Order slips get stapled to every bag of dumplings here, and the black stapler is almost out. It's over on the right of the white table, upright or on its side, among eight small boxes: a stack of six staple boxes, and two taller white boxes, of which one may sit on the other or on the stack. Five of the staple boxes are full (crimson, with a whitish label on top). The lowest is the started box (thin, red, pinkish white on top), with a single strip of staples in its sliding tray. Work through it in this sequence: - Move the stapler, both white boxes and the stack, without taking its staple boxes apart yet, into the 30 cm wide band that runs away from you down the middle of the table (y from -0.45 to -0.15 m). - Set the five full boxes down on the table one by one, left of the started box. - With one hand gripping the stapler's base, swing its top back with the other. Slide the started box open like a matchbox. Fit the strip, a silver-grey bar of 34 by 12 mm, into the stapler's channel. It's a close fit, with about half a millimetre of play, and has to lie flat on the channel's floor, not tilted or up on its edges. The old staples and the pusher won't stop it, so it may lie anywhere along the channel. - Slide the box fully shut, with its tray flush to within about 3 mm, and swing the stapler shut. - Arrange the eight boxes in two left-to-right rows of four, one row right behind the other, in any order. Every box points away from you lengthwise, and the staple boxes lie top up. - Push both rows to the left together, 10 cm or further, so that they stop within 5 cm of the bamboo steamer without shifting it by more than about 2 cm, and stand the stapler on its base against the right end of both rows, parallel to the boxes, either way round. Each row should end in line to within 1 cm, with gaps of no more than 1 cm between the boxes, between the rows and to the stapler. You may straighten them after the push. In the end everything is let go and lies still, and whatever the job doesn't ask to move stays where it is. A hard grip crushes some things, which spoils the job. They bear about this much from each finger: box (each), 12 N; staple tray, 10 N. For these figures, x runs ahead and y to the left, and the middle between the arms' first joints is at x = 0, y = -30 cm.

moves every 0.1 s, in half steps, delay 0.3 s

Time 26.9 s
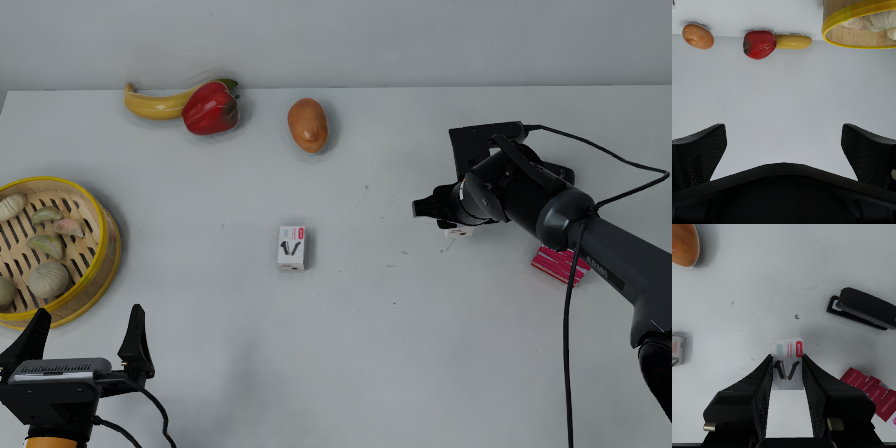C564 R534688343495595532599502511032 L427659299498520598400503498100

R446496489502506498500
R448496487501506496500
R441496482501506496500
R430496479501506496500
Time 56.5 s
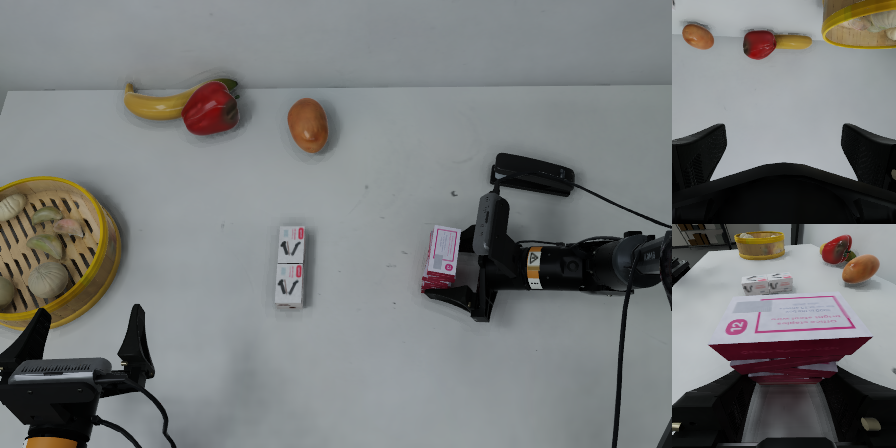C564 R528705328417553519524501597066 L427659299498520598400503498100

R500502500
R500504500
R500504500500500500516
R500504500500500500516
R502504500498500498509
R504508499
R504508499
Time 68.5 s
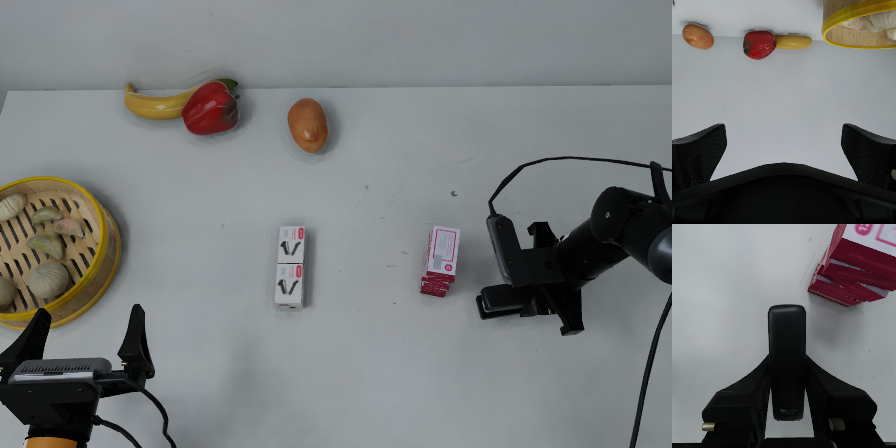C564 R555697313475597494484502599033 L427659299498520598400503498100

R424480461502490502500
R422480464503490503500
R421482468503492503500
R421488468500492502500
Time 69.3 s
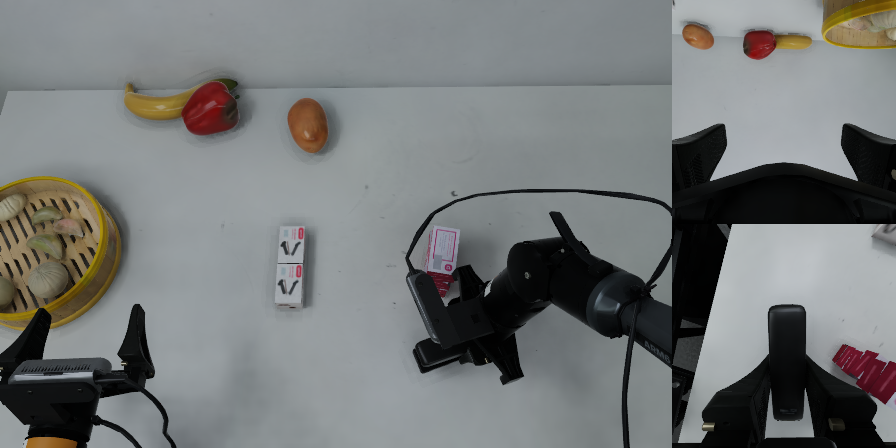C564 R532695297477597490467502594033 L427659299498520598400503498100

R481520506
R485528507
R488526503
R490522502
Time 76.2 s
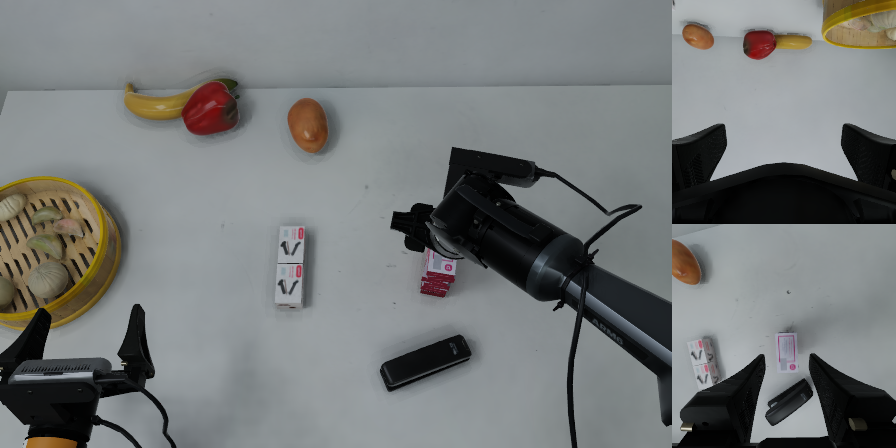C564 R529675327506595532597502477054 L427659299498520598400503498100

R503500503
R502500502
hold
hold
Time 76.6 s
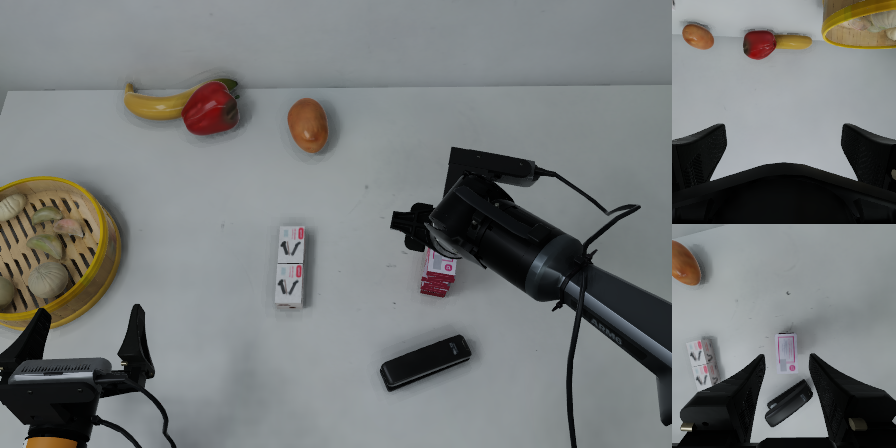C564 R529675328506594533597501477054 L427659299498520598400503498100

hold
R500520500498498500500
R500534500
R500542500498496500500
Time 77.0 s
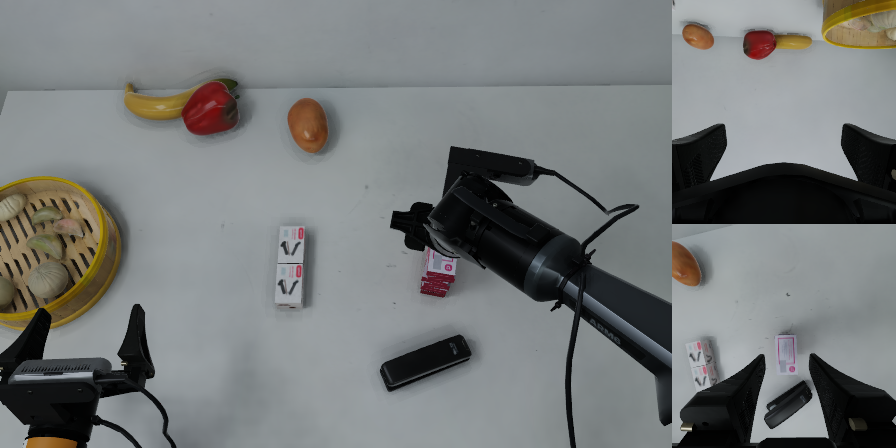C564 R530675328507594533597501477054 L427659299498520598400503498100

R498538500500494500500
R498532502
R498528502
R498524502
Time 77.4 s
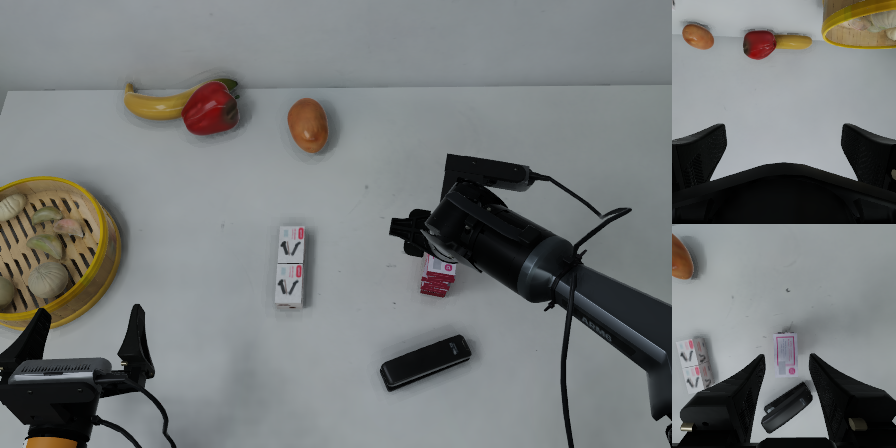C564 R530679327507595532598499479054 L427659299498520598400503498100

R498524502
R500522502
R500522500
R500518500
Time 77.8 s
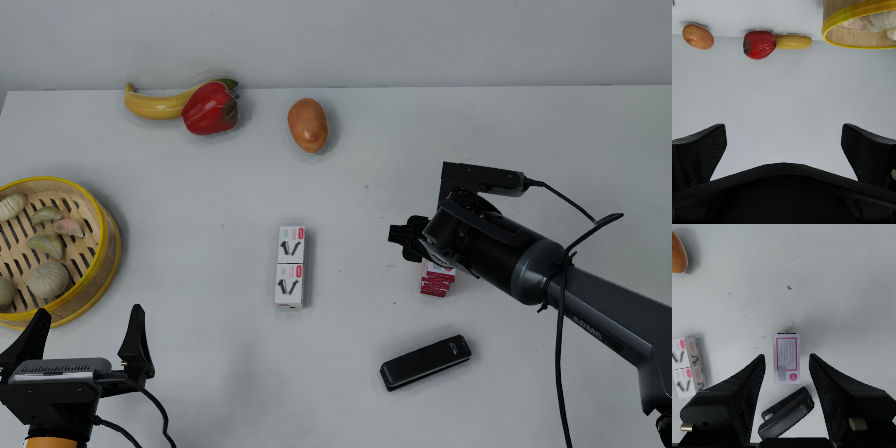C564 R529683328507594532598499480054 L427659299498520598400503498100

R500514500
R500508500
R500506500500500502495
R500506500500500502495
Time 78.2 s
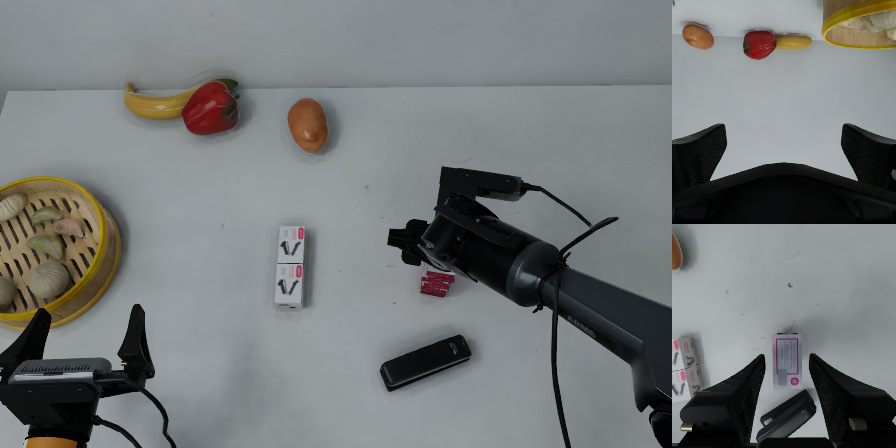C564 R529686328507594532598499480054 L427659299498520598400503498100

R500506500500500502495
R500504500500500502495
R502502500500500502495
R502500502500500500495
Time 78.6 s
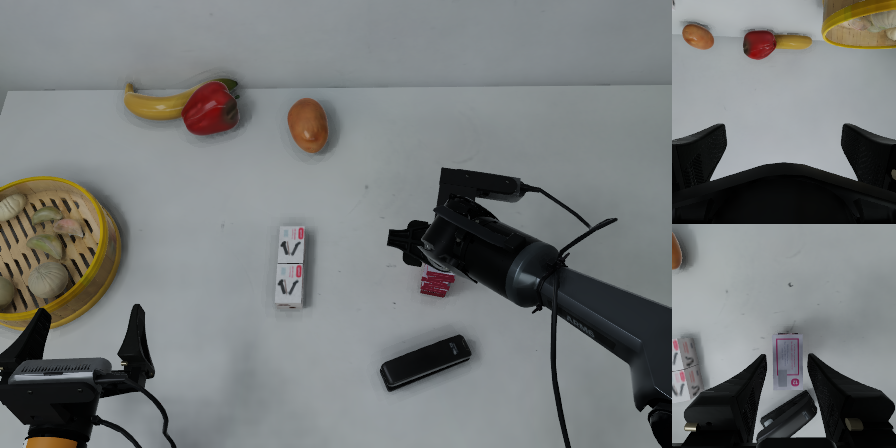C564 R529686328507594532598499480050 L427659299498520598400503498100

R502500502500500500495
R500498500500500500495
R500498500500500500495
R500498500500500500495
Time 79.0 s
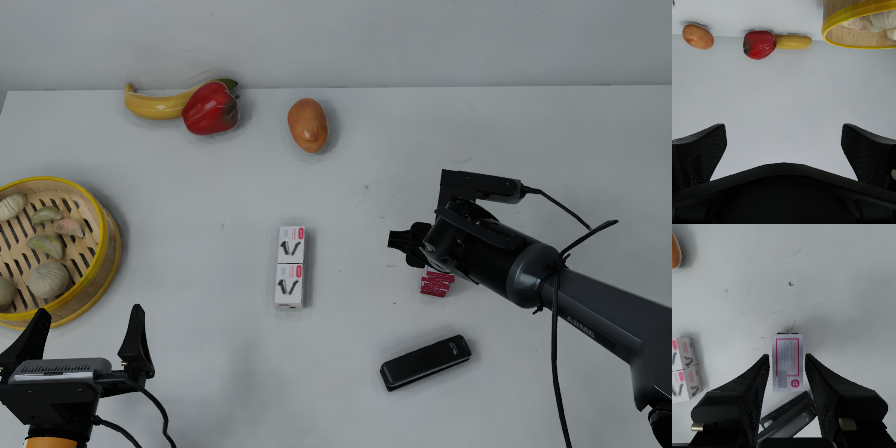C564 R529687328506594532598500480043 L427659299498520598400503498100

R500498500500500500495
R500498500500500500495
R500498500500500500495
hold
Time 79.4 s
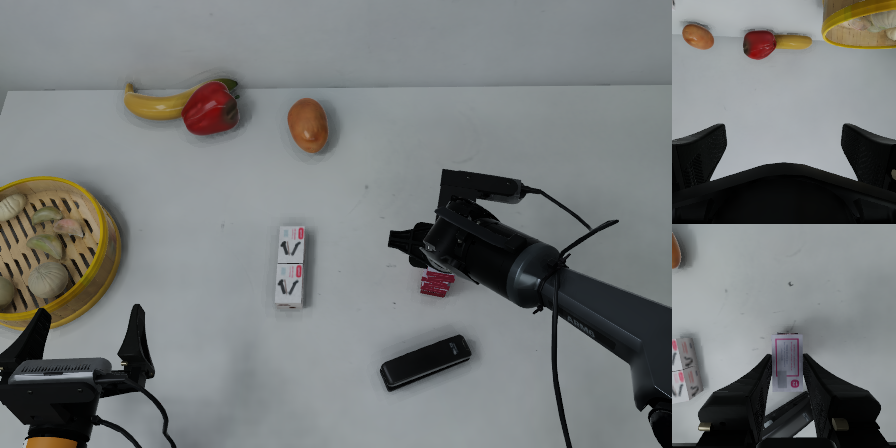C564 R529687328506594532598500480036 L427659299498520598400503498100

hold
hold
hold
hold
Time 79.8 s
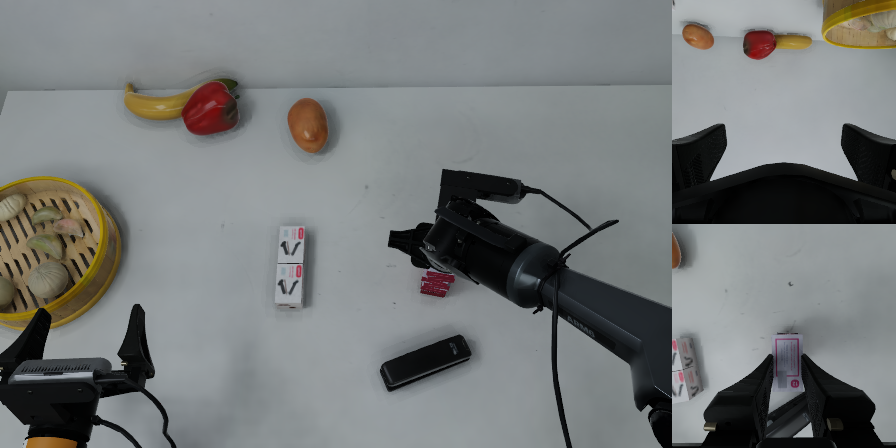C564 R529687328506594532598500480031 L427659299498520598400503498100

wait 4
R486470503
R473440506500496500500
R451460511500492500500
R434496508498490500500
R422528509498490500500
R444532504496494499500
R442532507498494500500
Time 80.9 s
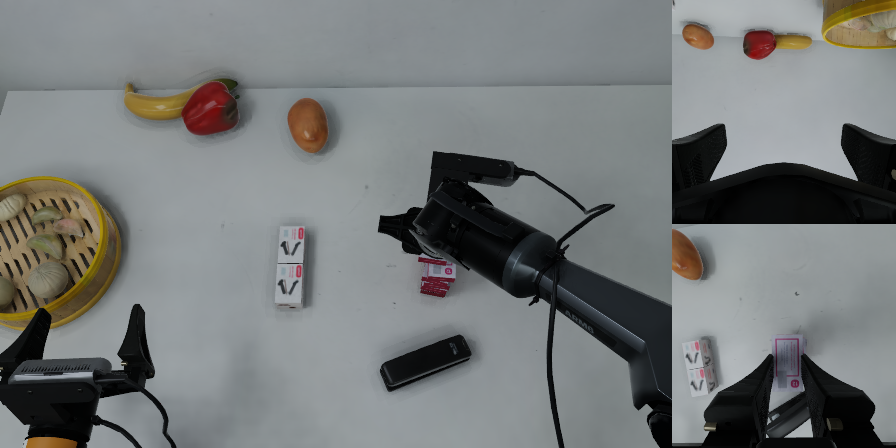C564 R525680330505594534598501482031 L427659299498520598400503498100

R435534510498494502500
R423540513500494502500
R441530509
R437530512500494502500
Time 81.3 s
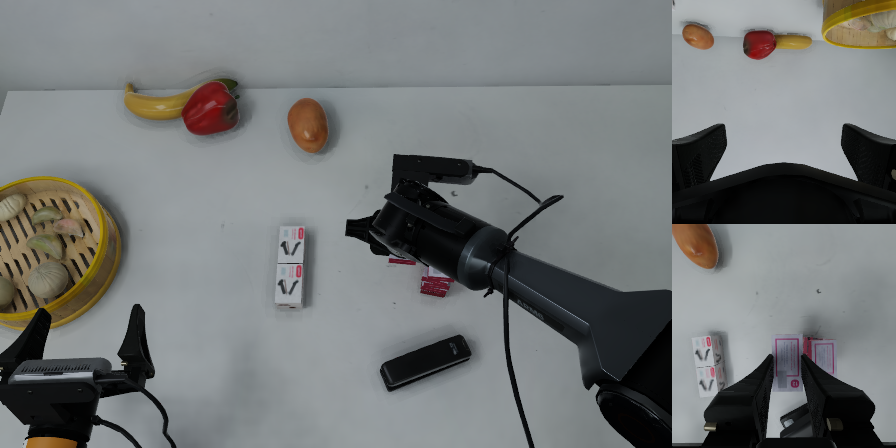C564 R515685332505594533599499488031 L427659299498520598400503498100

R432532515500492502500
R420538518500490502500
R442530509500494500500
R450530505500494500500
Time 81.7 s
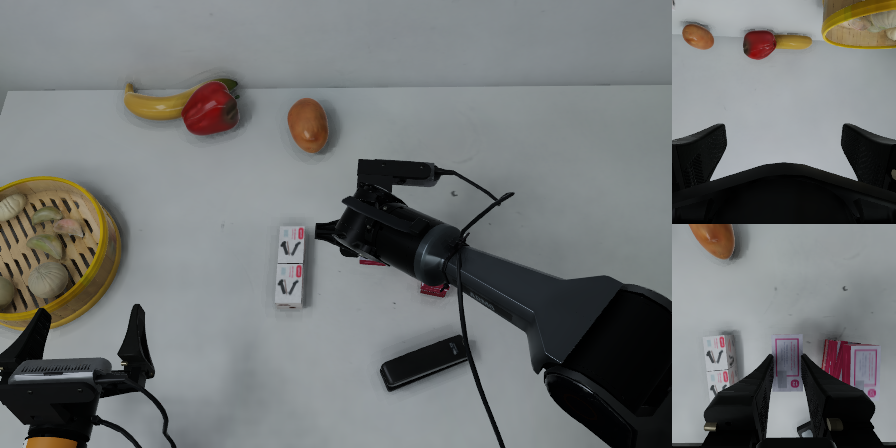C564 R505690334503594533600500491031 L427659299498520598400503498100

R454532504
R454532506500494500500
R460530503
R467524501
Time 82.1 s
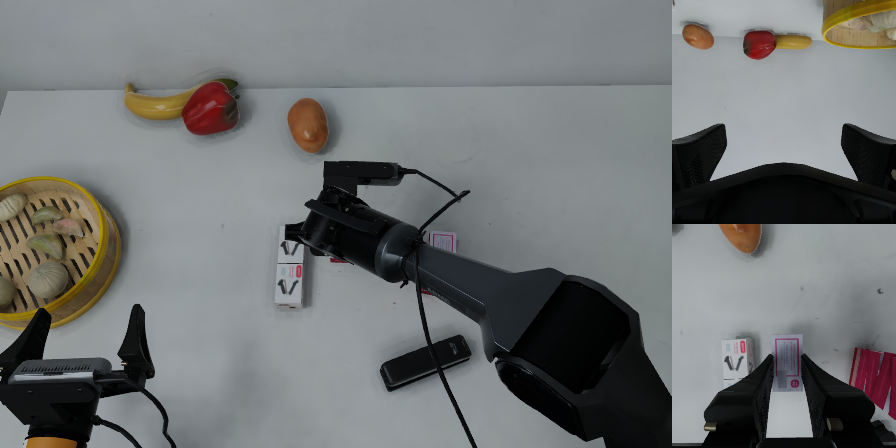C564 R495696337501594534600501494031 L427659299498520598400503498100

R479522498
R489522496
R493522497
R493522497
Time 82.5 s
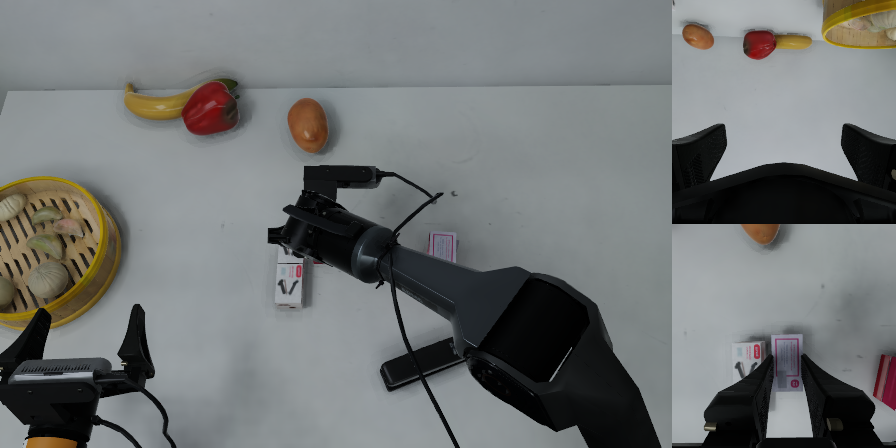C564 R490700338500594534600501497031 L427659299498520598400503498100

R493522497
R492522500
R494518499
R494512499
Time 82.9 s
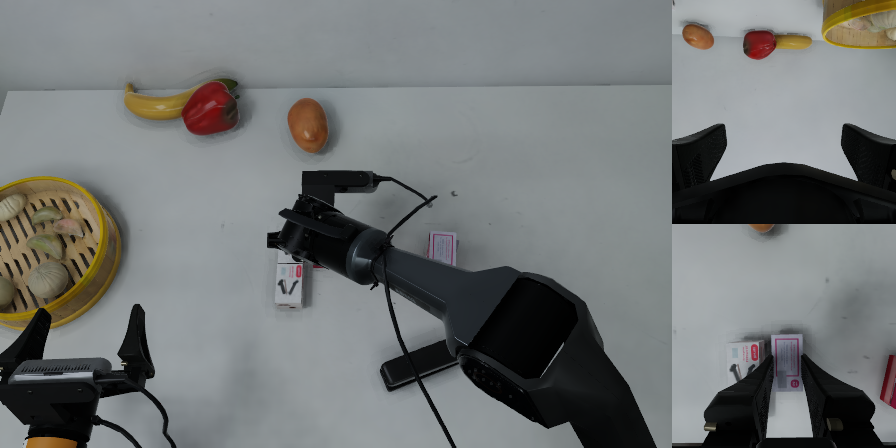C564 R489703338502595533600499497031 L427659299498520598400503498100

R495508497
R497508497
R497508497
R497508497
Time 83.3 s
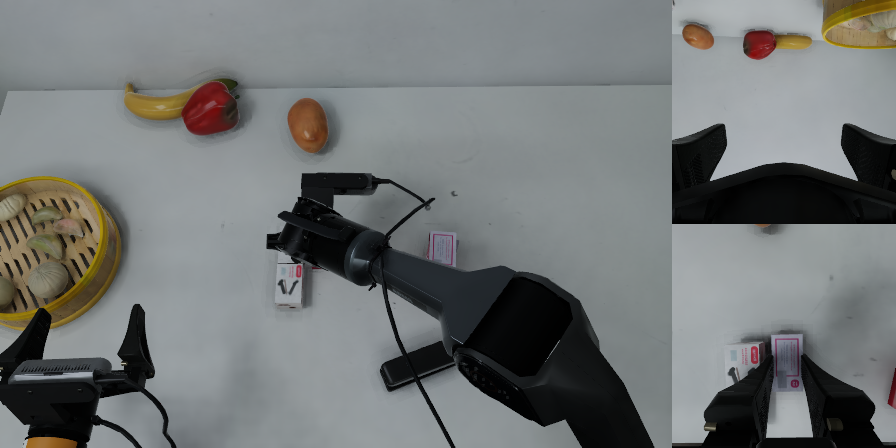C564 R489705338501594533600500496031 L427659299498520598400503498100

R497506497
R497504497
hold
hold
hold
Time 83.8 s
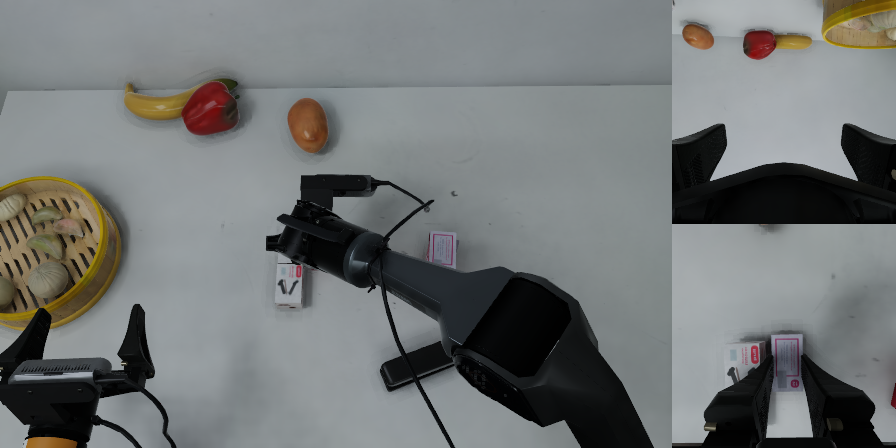C564 R489705338501594533600500497031 L427659299498520598400503498100

hold
R500500500500498500509
R500500500500498500509
R500500500500498500505
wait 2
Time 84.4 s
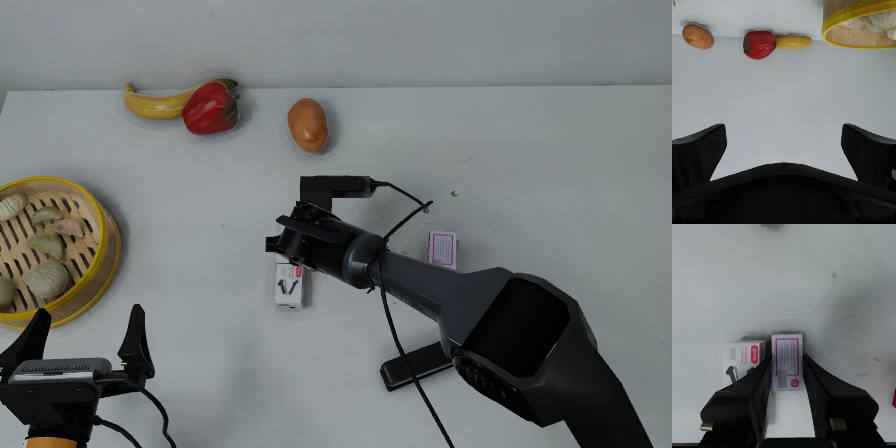C564 R488706337501594533600500497036 L427659299498520598400503498100

hold
R506462499500502500500
R512424497
R535416492500506500514
R558426485498510500514
R569446481496512501507
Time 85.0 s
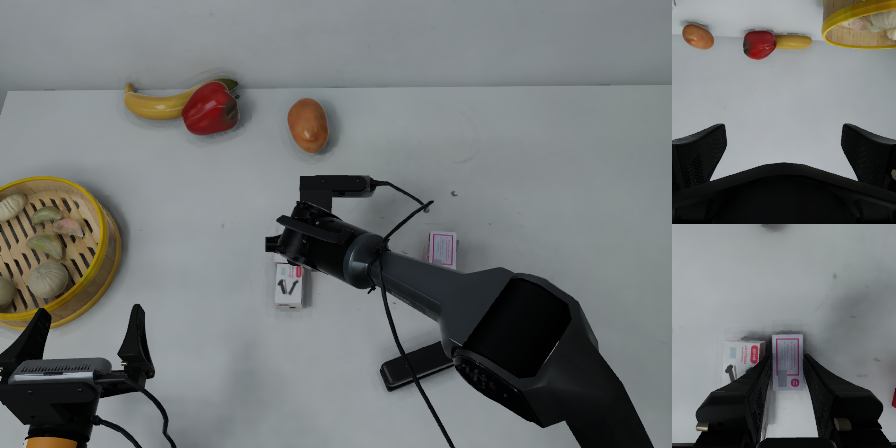C564 R489704337501594534600500498039 L427659299498520598400503498100

R584464480496512499506
R587468479496514499506
R586470479498514500500
R584468482498514502500
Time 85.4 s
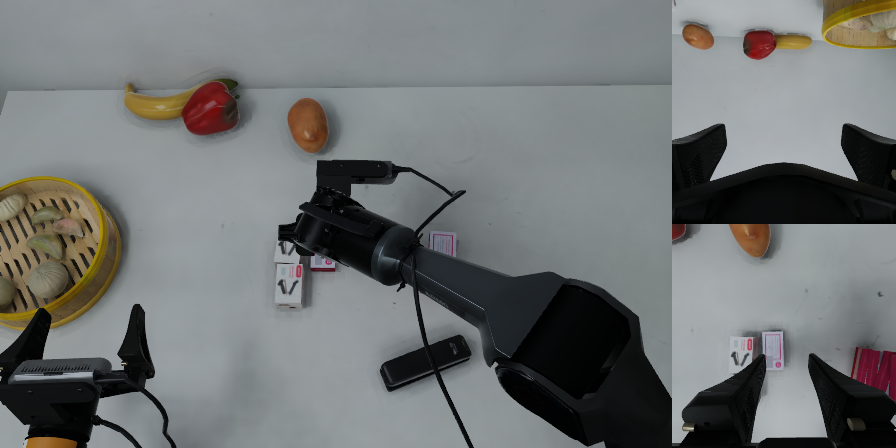C564 R496692335501594535600501495053 L427659299498520598400503498100

R582468482500512502500
R577468485500512502500
R553476490500510502500
R545480492500508502500
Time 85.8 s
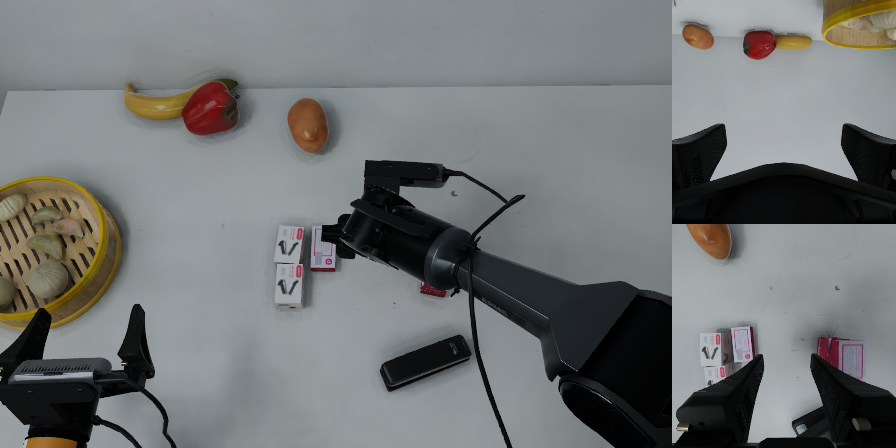C564 R511687332505594533599499489057 L427659299498520598400503498100

R541482493500506502500
R541484493500506502500
R534486495
R527488494500504502500
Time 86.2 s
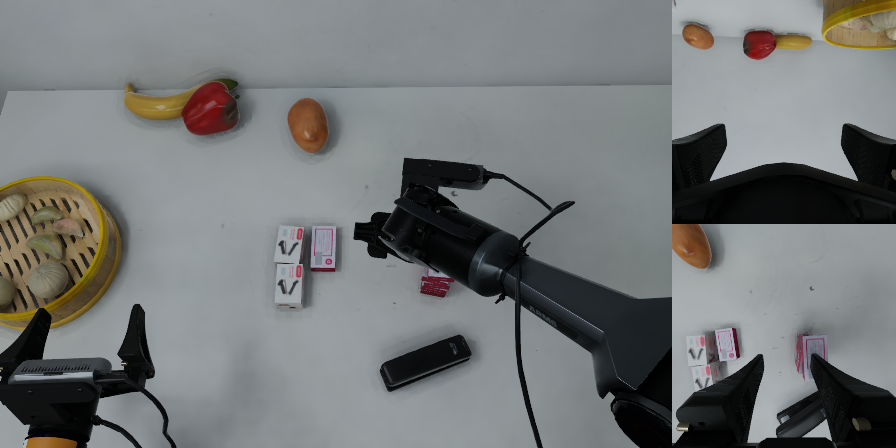C564 R520683330506594533599499484057 L427659299498520598400503498100

R521490495
R520490496498504502500
R518490498
R518490496
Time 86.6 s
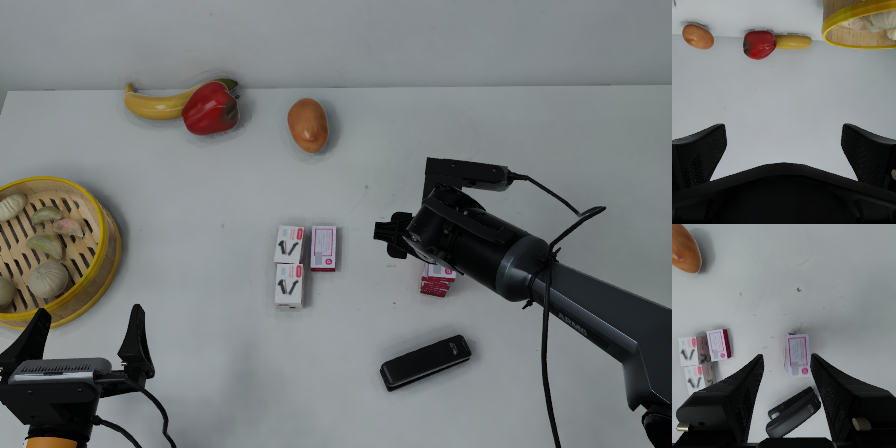C564 R525681328506594533598499483057 L427659299498520598400503498100

R517492494498506502500
R513496495
R509498496
R505498497
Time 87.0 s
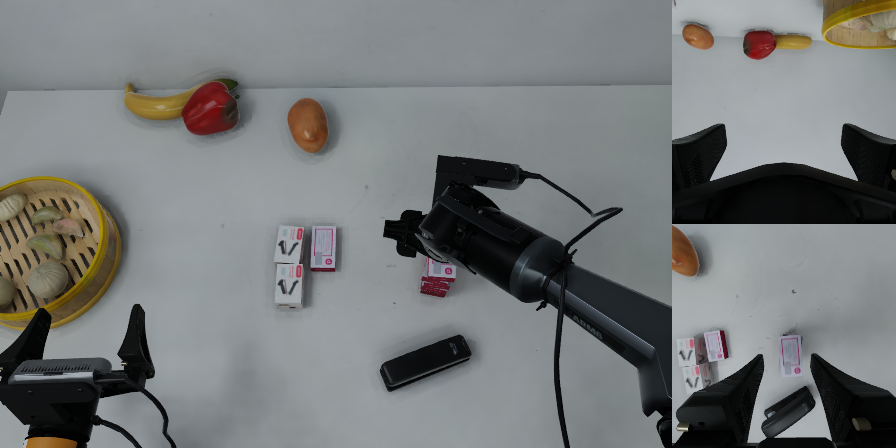C564 R528680328506594533598500482057 L427659299498520598400503498100

R503498497
R503498497
R502498498
R502498498
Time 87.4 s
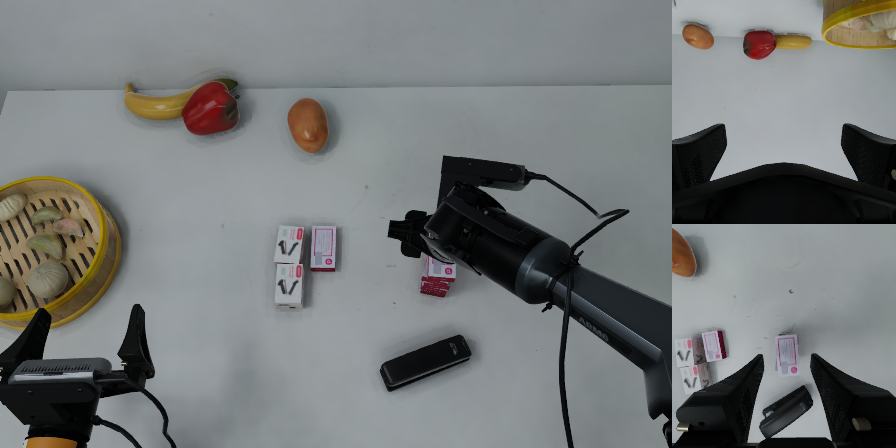C564 R529680328507594533598500481057 L427659299498520598400503498100

hold
hold
hold
R502516502500492498495
R501530504500486500495
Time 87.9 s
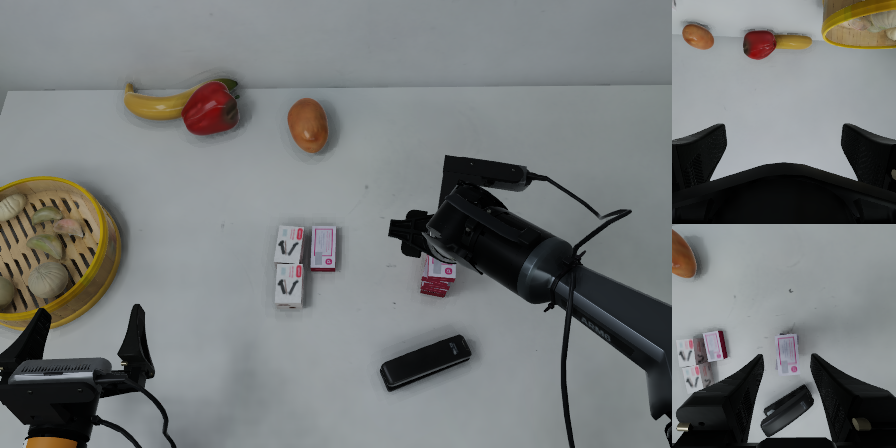C564 R529680328506594533598501481057 L427659299498520598400503498100

R501538506500484500495
R497532507502484500500
R495530505502490500500
R495528503502494498500
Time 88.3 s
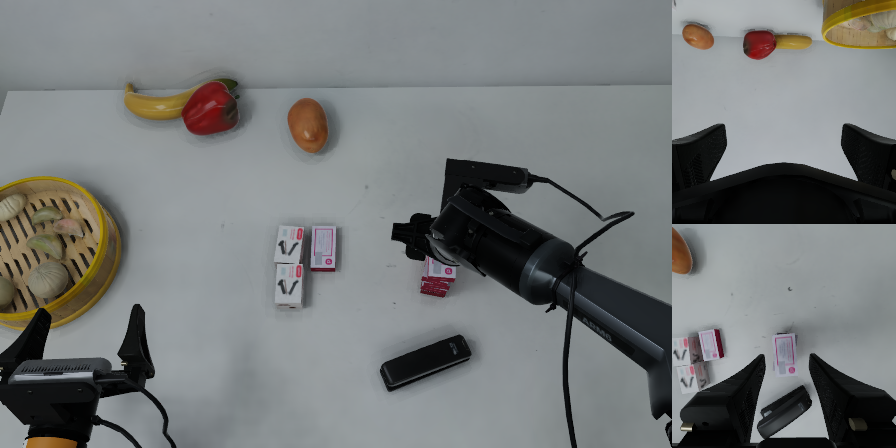C564 R530682328505594532599500483053 L427659299498520598400503498100

R497528505
R497526505
R497526505
R497524505
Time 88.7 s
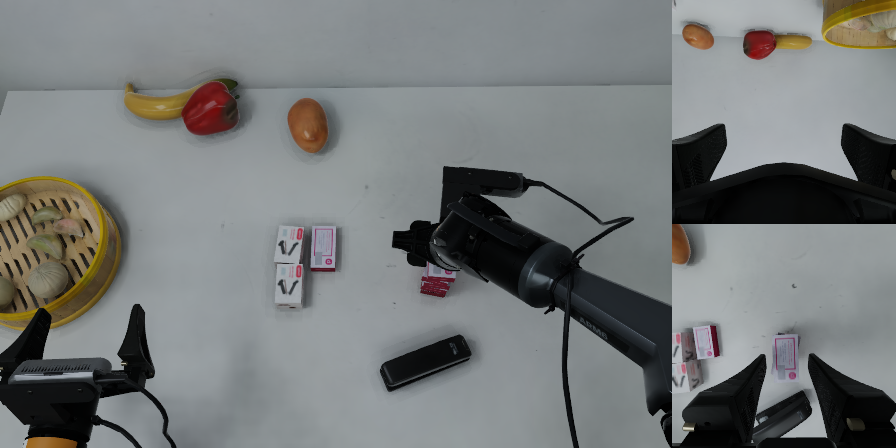C564 R530686328504594533599501487052 L427659299498520598400503498100

R497520505
R497514505
R497510503
R497508503500496500495
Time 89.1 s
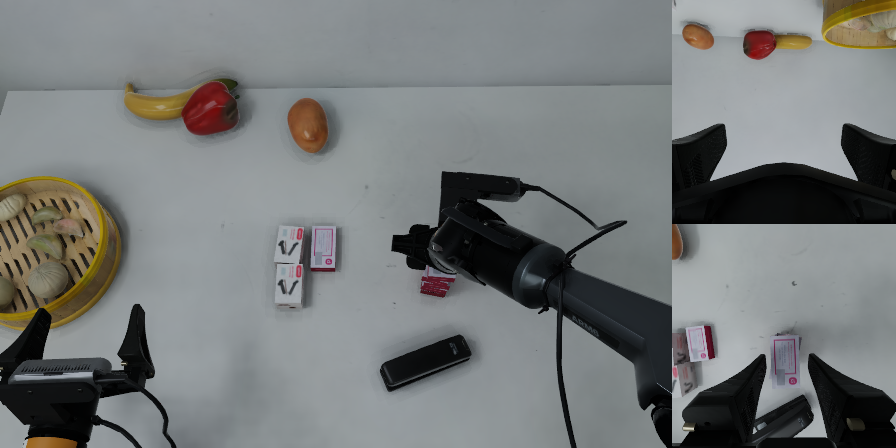C564 R530689328504594533599500487052 L427659299498520598400503498100

R497508503500496500495
R498506502500496500495
R500504502500496498495
R500502502500498498495
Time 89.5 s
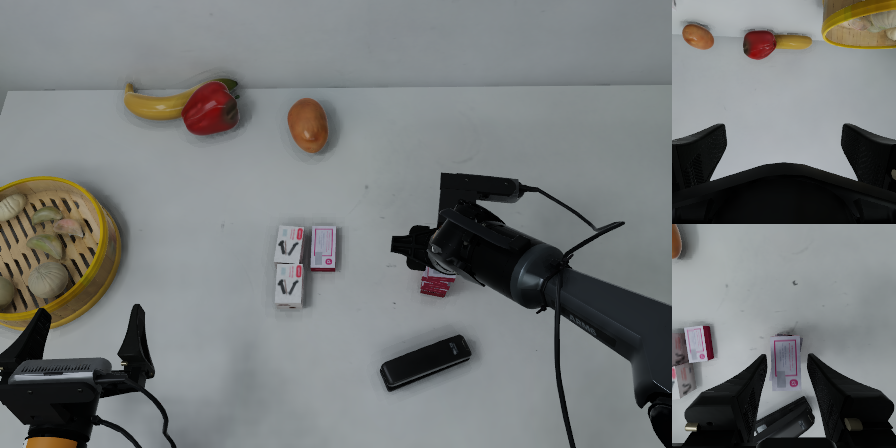C564 R530689328504594533599501487048 L427659299498520598400503498100

R500502502500498500495
R500500500500500500495
R500498500500500500495
R500498500500500500495
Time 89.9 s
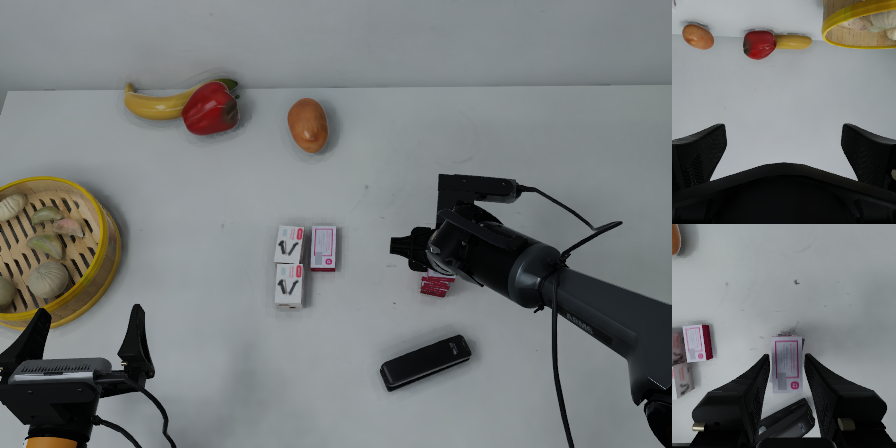C564 R530690328504594533599500488042 L427659299498520598400503498100

R500498500500500500495
R500498500500500500495
hold
hold
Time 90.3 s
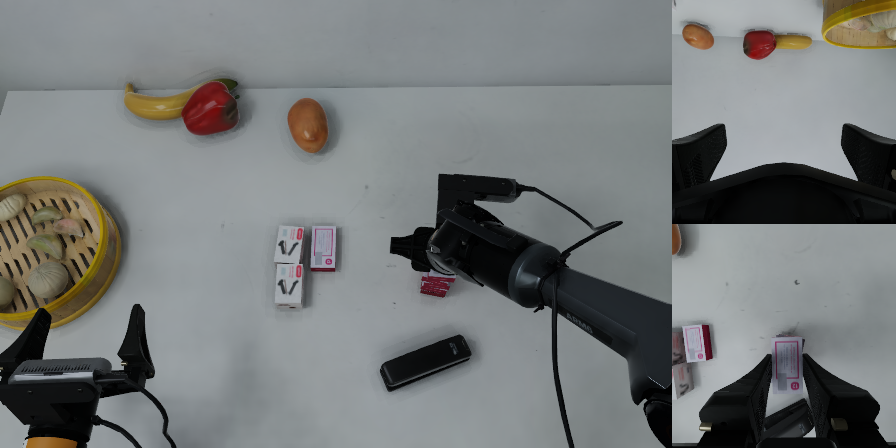C564 R530690328503594533599500489035 L427659299498520598400503498100

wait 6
R485468497
R472438494500498500500
R448456489500496500500
R428488481
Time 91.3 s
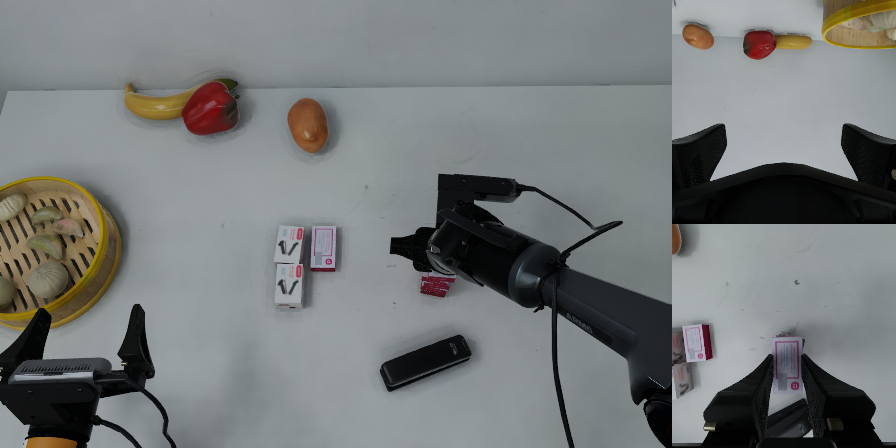C564 R529690329503594533599500489031 L427659299498520598400503498100

R418518479498496502500
R437524485
R438526489500498500500
R432526488
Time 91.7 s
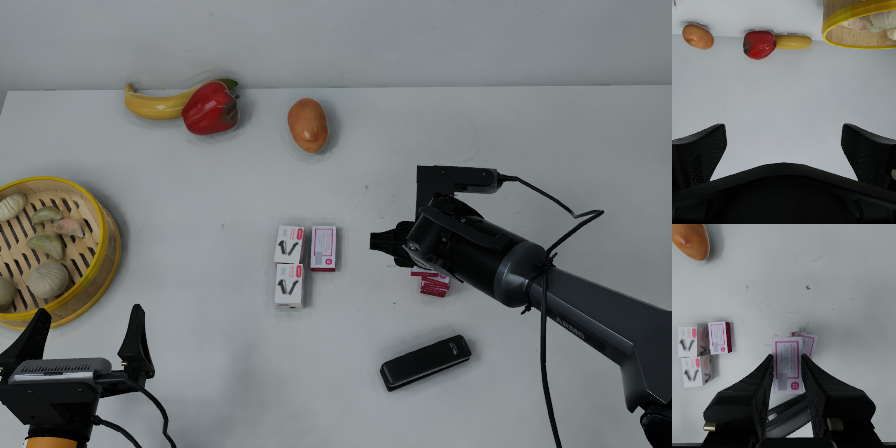C564 R521685327503594533600500492031 L427659299498520598400503498100

R419530487502496500500
R438522489
R440524489
R436526487500498500500
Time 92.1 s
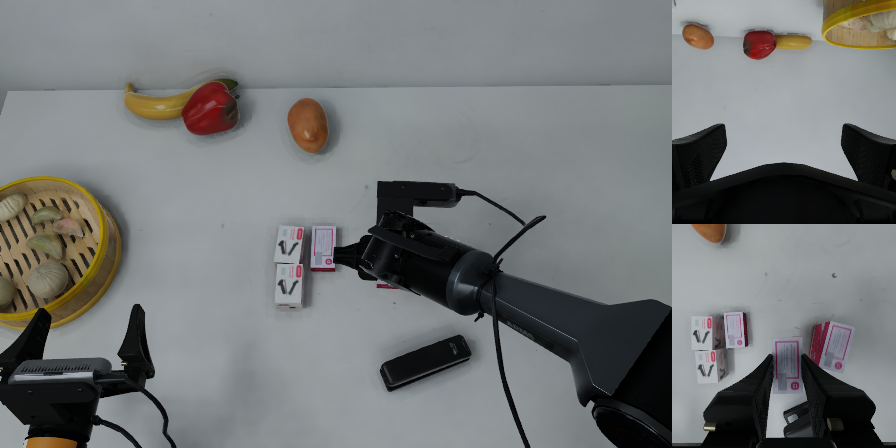C564 R510689325502594533600500493031 L427659299498520598400503498100

R430530487500496500500
R442524488
R453526490
R463528492
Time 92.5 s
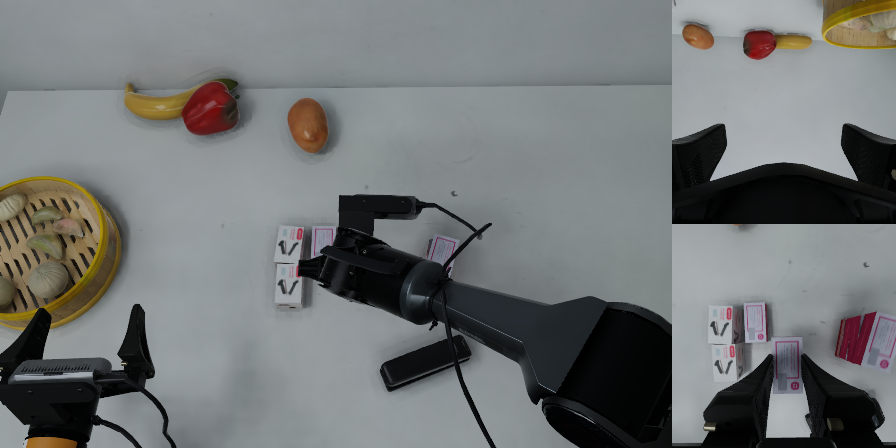C564 R499694323501594533600501495031 L427659299498520598400503498100

R468528493
R474524493
R476518495502498500500
R483510498
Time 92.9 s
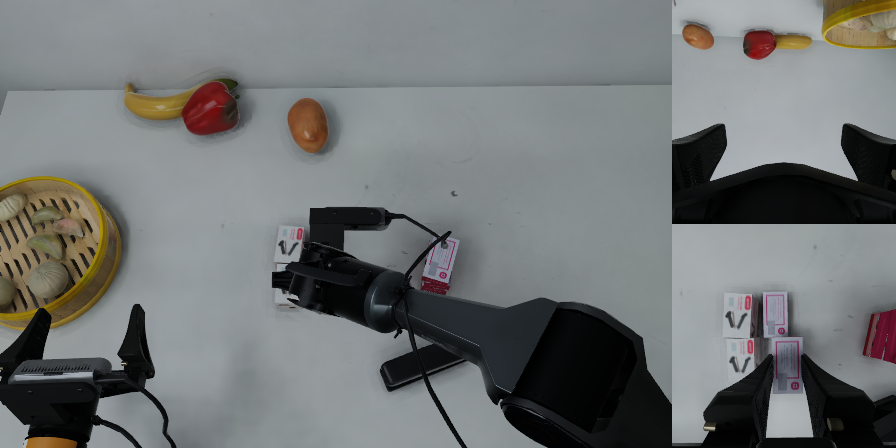C564 R492699322500595533600501497031 L427659299498520598400503498100

R488510501
R493512504
R493516506
R493516508
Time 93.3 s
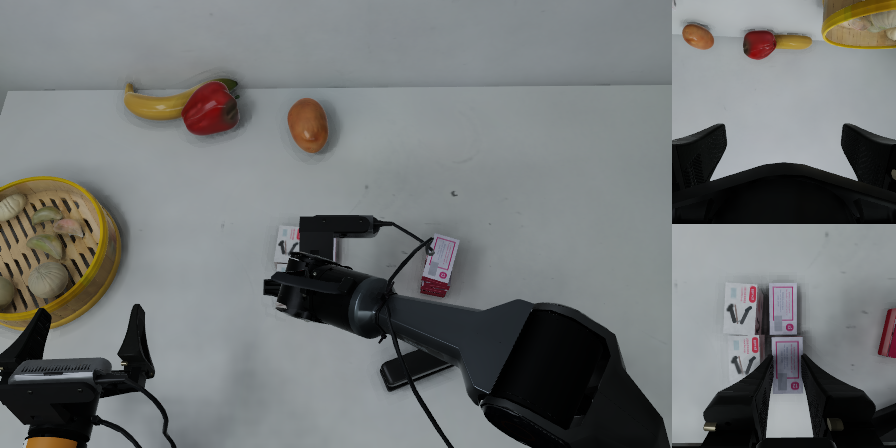C564 R489702321501595532600500498031 L427659299498520598400503498100

R492516508
R493510506
R493506506
R493502506
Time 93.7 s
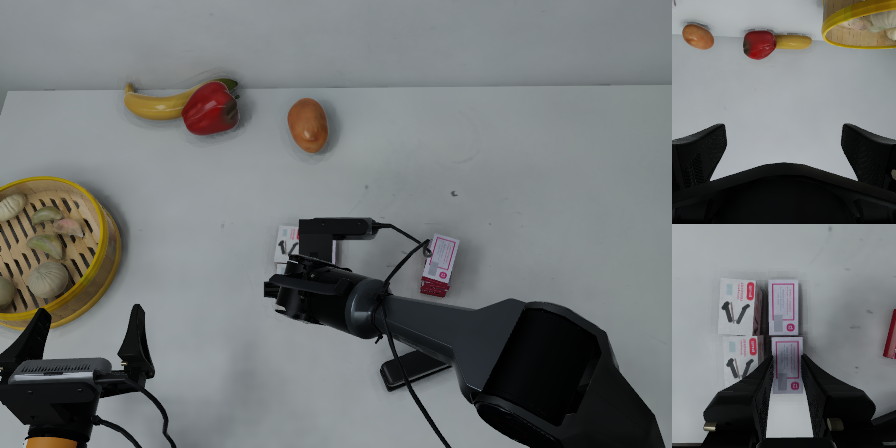C564 R489704321502595532600499498031 L427659299498520598400503498100

R495502505
R495500505
R495500505
R495500503
R497500503
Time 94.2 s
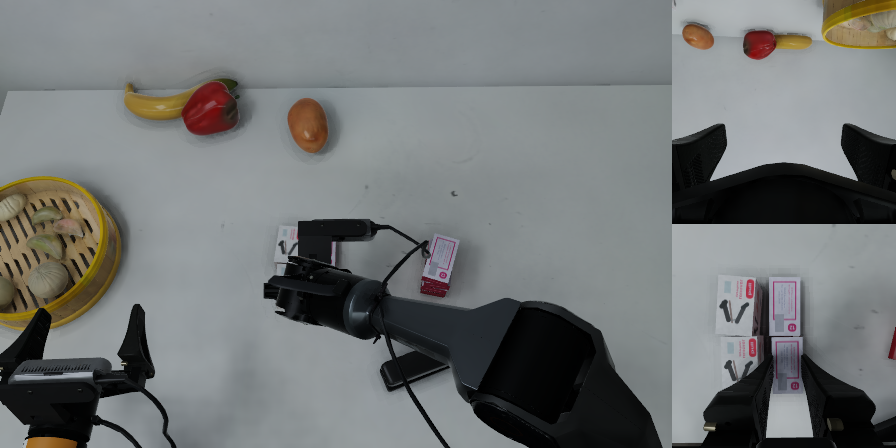C564 R489705321502595532600499498031 L427659299498520598400503498100

hold
hold
hold
R500500500500500500508
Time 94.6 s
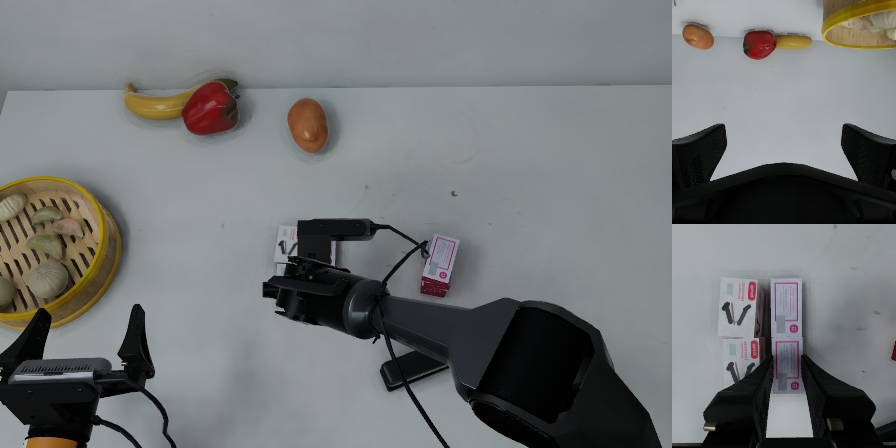C564 R488705322501594533600500498031 L427659299498520598400503498100

R500500500500500500508
R500500500500500500505
hold
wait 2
R506464499
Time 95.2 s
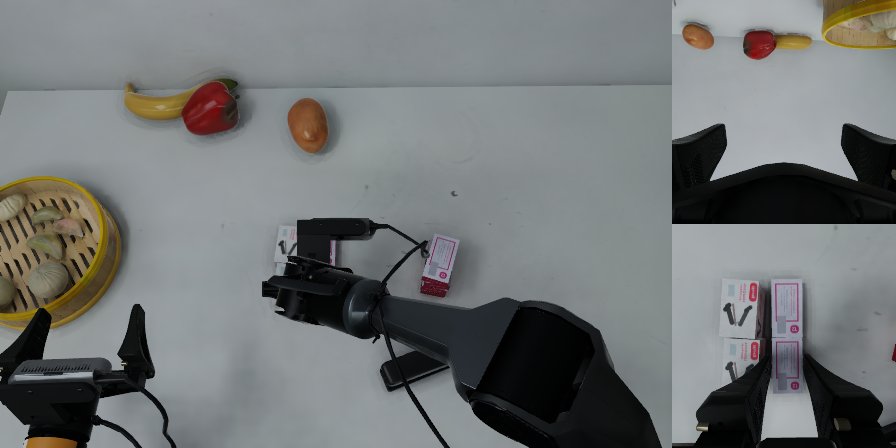C564 R488705322501594533600500498039 L427659299498520598400503498100

R510428500500502500500
R536422504500504500514
R564434504498506498514
R577456504495506497507
R588472501495506495506
R590480499495506495506
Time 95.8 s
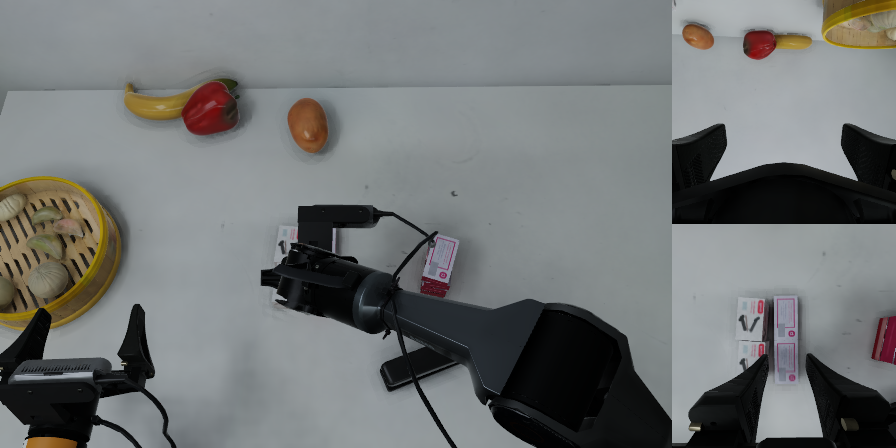C564 R490696324499594535600502497049 L427659299498520598400503498100

R590480501495504497500
R588480501498504498500
R585480504498504500500
R577480504
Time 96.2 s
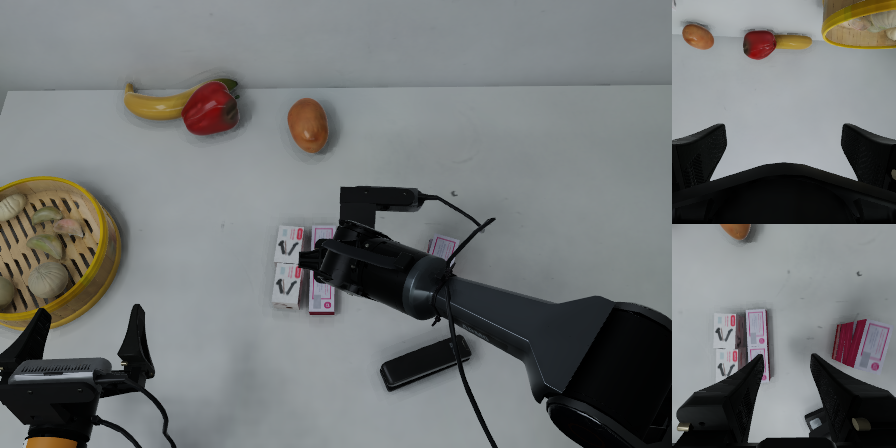C564 R503690326502594535600500494057 L427659299498520598400503498100

R555488500
R544490496498502500500
R538492496
R538492496
